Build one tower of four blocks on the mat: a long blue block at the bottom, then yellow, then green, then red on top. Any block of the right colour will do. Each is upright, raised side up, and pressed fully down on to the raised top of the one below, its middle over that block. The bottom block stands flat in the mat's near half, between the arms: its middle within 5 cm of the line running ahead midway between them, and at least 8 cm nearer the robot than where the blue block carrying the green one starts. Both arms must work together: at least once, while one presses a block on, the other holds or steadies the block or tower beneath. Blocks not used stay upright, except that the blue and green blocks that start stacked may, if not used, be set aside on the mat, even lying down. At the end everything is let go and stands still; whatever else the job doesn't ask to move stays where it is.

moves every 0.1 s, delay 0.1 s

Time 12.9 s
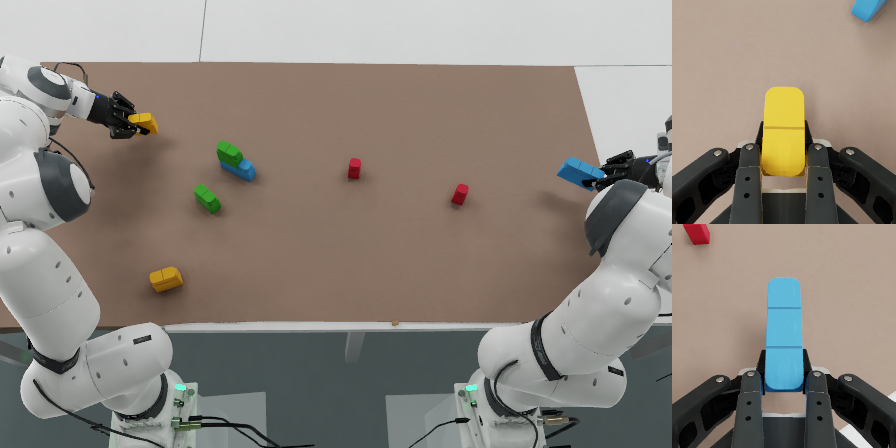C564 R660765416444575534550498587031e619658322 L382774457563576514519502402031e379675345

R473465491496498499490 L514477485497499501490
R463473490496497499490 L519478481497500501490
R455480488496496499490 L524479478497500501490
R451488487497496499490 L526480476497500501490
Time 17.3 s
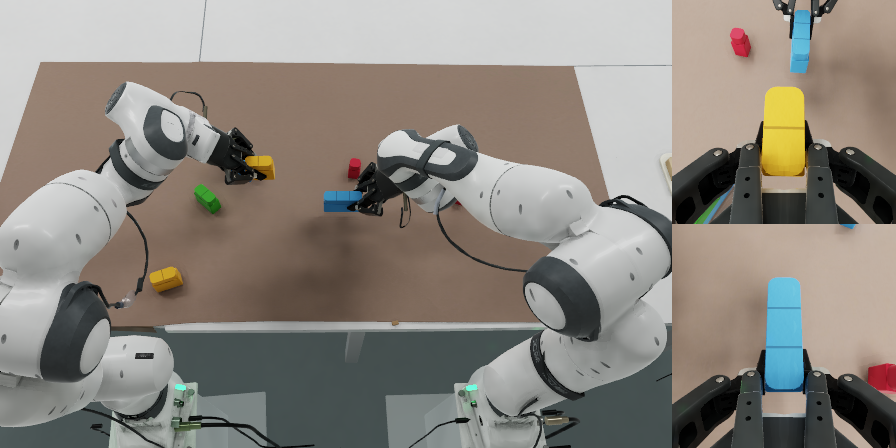C564 R513773400437577500499499600031e592654313 L466745404565576504506500400031e406653291

R463513509499498501490 L525517492
R469516509 L523521495500499501490
R474519509500498501490 L523525497
R480520510 L522528500
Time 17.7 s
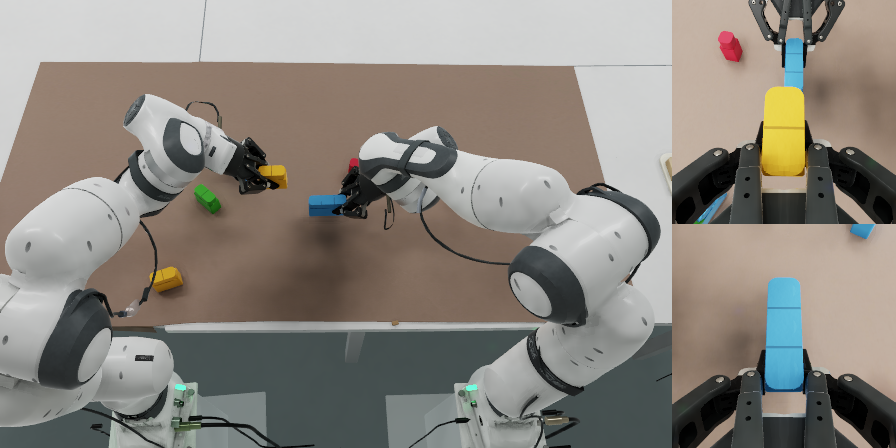C564 R505777399437577497496501600031e588656318 L473750400565576504506500400031e407653291

R485520510 L522530502500501501490
R489514510 L517522504
R490510509 L517520504
R491507509 L516517505
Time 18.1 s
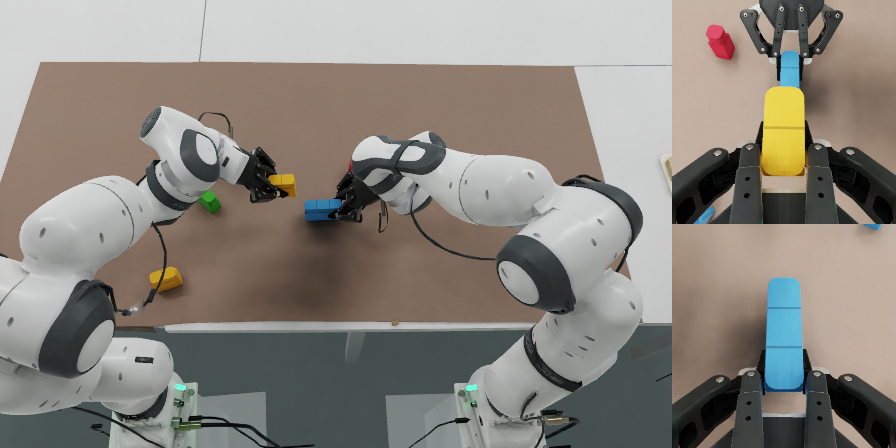C564 R503783400437577496495501600031e585658323 L477757400564577504506500400031e408653295

R491506508 L517515505500502500490
R491504508 L515512505
R491503508 L514510506
R491503508 L514508507
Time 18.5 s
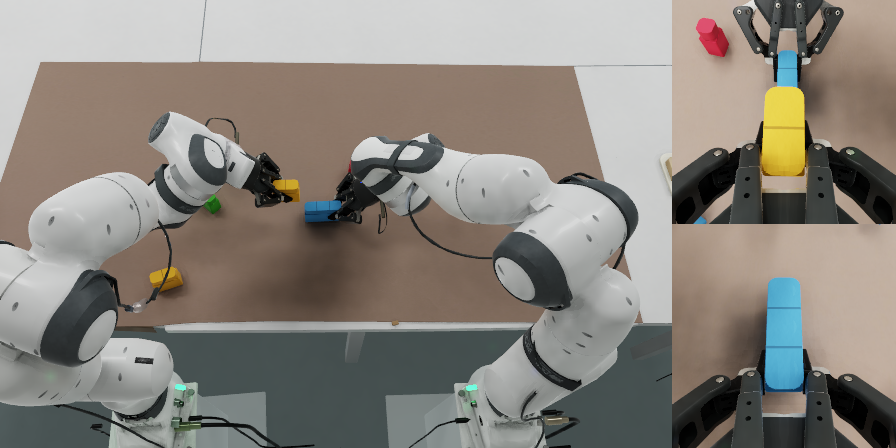C564 R503785400437577496495501600031e585659324 L479762399564577503505499400031e408653299

R491503508 L515507507
R491503508 L516507506
R491504507 L516507506
R491505507 L515507506
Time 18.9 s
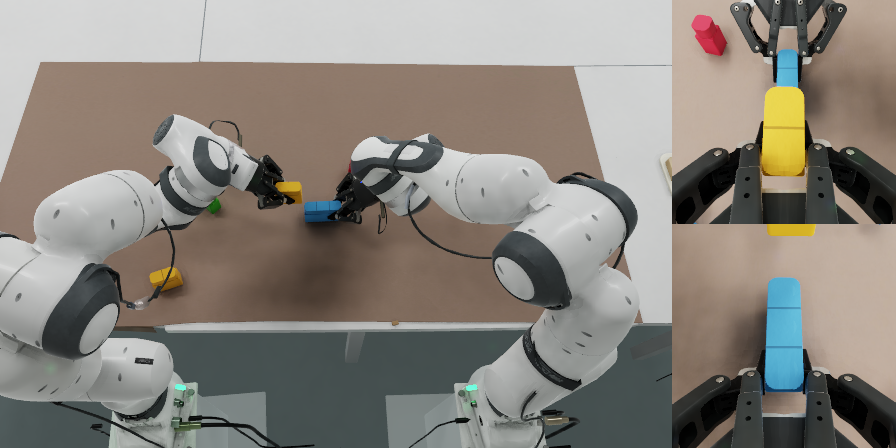C564 R502785400436577496495501600031e585659324 L480765399564577502505499400031e408653301

R492505507 L513505507
R492505507 L512502507
R492505507 L511500507
R492505507 L511499506
